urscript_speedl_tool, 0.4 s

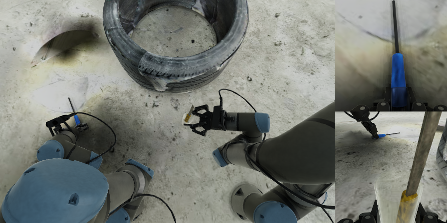R 88 768 133, -90 42 13, 14 0 99, 46. L -433 836 110, -20 89 42, 91 0 42, 21. Camera 852, 0 98 22, 100 0 0

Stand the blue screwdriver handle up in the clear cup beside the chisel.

speedl(in_tool([0.000, 0.000, 0.000, 0.00, 0.00, 0.00]), a=5) # right
rq_move(236) # right
speedl(in_tool([0.048, 0.015, -0.109, 0.05, -0.12, -0.11]), a=5) # left
rq_move(255) # left
